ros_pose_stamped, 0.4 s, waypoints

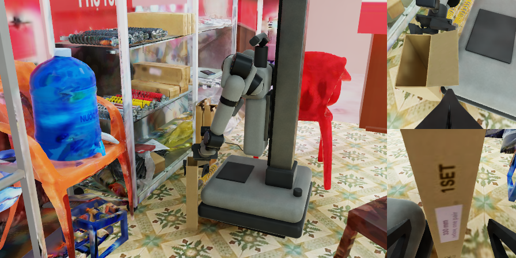R 248 157 237, -15 94 -29, 99 15 0, 84. L 144 276 397, 25 -72 -65, -94 -33 1, 0. Camera -362 1679 1071, 35 -87 -34, -93 -37 0
right_pose: {position: {x: 0.2481, y: 0.1566, z: 0.2368}, orientation: {x: -0.523, y: -0.611, z: -0.386, w: 0.452}}
right_gripper: {position: 0.0839}
left_pose: {position: {x: 0.1438, y: 0.2763, z: 0.3965}, orientation: {x: 0.741, y: -0.523, z: 0.341, w: 0.247}}
left_gripper: {position: 0.0000}

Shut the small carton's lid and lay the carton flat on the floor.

right_pose: {position: {x: 0.2418, y: 0.1879, z: 0.2285}, orientation: {x: -0.522, y: -0.608, z: -0.390, w: 0.453}}
right_gripper: {position: 0.0792}
left_pose: {position: {x: 0.1439, y: 0.2764, z: 0.3965}, orientation: {x: 0.742, y: -0.522, z: 0.341, w: 0.247}}
